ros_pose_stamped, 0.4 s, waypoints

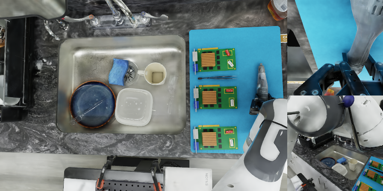R 508 -499 24, 57 2 -82, -3 100 0, 34. Camera 444 -185 865, 8 13 -99, 2 -99 -13
pose: {position: {x: 0.5076, y: -0.4985, z: 0.0244}, orientation: {x: -0.013, y: 0.954, z: 0.005, w: 0.300}}
gripper: {position: 0.0343}

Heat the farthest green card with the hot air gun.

pose: {position: {x: 0.5054, y: -0.4973, z: 0.0270}, orientation: {x: -0.009, y: 0.954, z: 0.005, w: 0.299}}
gripper: {position: 0.0001}
